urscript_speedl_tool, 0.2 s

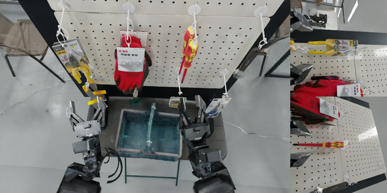R 139 575 274, -15 -48 86, 99 0 17, 41. L -203 603 289, -19 -32 93, 98 -1 20, 80. Camera 1060, 0 90 45, 100 1 0

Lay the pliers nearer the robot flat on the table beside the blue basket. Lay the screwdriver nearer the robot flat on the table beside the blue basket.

speedl(in_tool([-0.002, 0.002, 0.040, 0.00, 0.00, 0.00]), a=5) # right
rq_move(160) # right
speedl(in_tool([0.001, 0.000, 0.032, 0.04, 0.00, 0.01]), a=5) # left
rq_move(63) # left
